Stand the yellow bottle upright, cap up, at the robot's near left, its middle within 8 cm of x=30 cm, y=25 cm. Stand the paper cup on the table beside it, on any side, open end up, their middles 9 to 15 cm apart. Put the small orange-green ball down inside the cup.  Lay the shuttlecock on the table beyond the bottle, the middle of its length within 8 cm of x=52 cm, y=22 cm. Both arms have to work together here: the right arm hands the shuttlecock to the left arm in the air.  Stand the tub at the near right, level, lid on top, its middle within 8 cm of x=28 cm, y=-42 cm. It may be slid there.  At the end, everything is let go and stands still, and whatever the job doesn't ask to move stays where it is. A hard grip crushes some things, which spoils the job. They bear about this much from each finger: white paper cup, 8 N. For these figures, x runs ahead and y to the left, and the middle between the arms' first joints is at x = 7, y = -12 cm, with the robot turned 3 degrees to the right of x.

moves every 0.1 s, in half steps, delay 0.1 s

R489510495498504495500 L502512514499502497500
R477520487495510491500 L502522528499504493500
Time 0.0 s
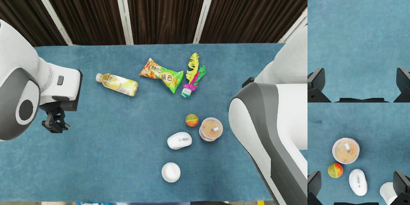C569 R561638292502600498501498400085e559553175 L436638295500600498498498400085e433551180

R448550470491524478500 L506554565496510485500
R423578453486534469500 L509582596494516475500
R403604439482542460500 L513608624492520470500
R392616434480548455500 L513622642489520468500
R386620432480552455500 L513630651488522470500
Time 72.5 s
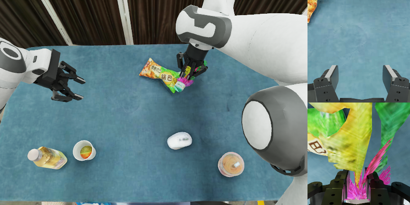C569 R525687348472590467578501437019e558568266 L437665325556583500502498400053e430547229

R413444391499576497490 L630470474504496497500
R416442390499576497490 L630470474504496497500
R419442392499578497490 L628472475504496497500
R424444392500576496490 L628472475504496497500
R434450401500570496490 L613474477504496497500
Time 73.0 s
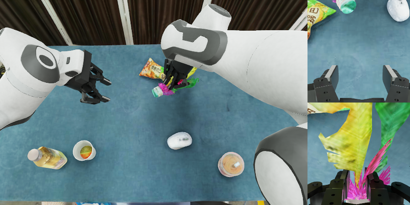C569 R506679334461590481543500410019e554556250 L462661321556583500502499400053e433545221

R446456409499562497490 L601476480504496497500
R466466428499548497490 L571480486502494496500
R483474443501538498490 L548484488502494496500
R499484462500526500490 L526490493
R505492471500518500490 L512492494
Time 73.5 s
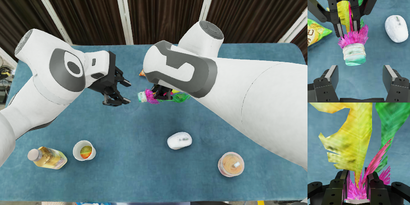C569 R497673324459591492520500402019e552550237 L476658319556583501502499400053e435545217

R509496478500514500490 L506492496
R507498481500512500490 L506492496
R505498480499510502490 L506492496
R504496482499510502490 L506492496
R504496482500506500490 L506492496
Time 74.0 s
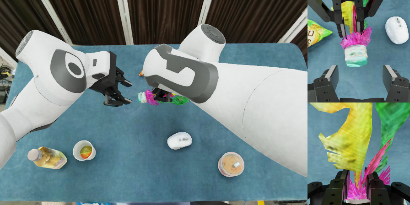C569 R498673323458591493516500401019e552549234 L476658319557582502504499400053e435545216

R503496488 L504494497
R502496492 L503498499
hold
hold
R502502505
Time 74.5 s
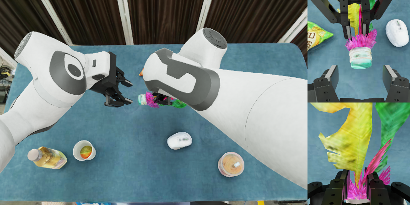C569 R498672321458591495514500401019e552548232 L476657318557582503504500400053e435545215

R500504504
R498504504
R498504504
R496504503
R498504504
R498504504
R498502504
R498502504
R498500504
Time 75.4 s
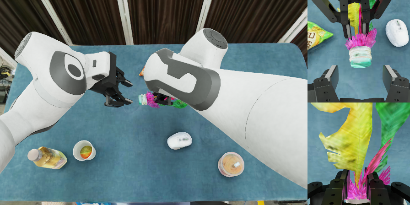C569 R498673321458591494514500401019e552548232 L476657318557582503504500400053e435545215

R498500504
R498498504
hold
hold
hold
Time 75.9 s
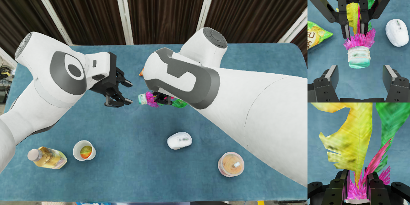C569 R498672322458591494514500401019e552548232 L476658318557582502504500400053e435545216

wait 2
L507508503
L513520504
L529542505
L539562506
L545568504
L546570502
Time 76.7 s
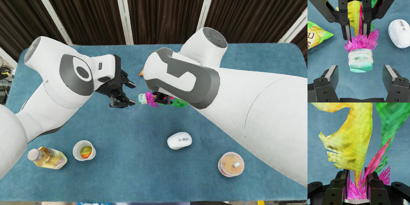C569 R498672322458591494514500401018e552548232 L481664319557582503505500400053e437545220

L537554502
L529540505
L519520507
L510508507
L506500505
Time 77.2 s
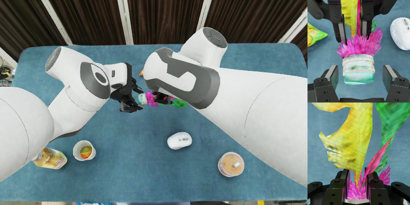C569 R498672322458591494514500401018e552548232 L485672319557582502505499400053e439546227

L505498504
L505498503
L505498503
L504498502
hold
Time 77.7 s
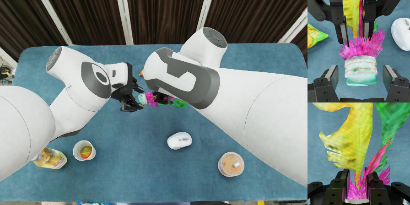C569 R498672322458591494514500401018e552548232 L486672319557582502504500400053e439546228

hold
hold
hold
hold
L500500500500502500460
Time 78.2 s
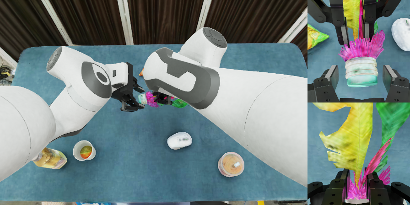C569 R498672322458591494514500401018e552548232 L486672320557582503504500400053e439546228

L500500500500502500460
L503500499500502500460
L501500498500500500460
L500500500500500500468
L497500501500500500475
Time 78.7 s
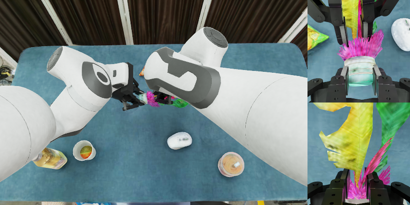C569 R499672322458591494514500401018e552548233 L486672320557582502503501400025e439546228

L497500501500500500475
L497500501500500500475
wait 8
R498500499500500500540
R498500499500500500540
R498500499500500500540
R502500501500502500540
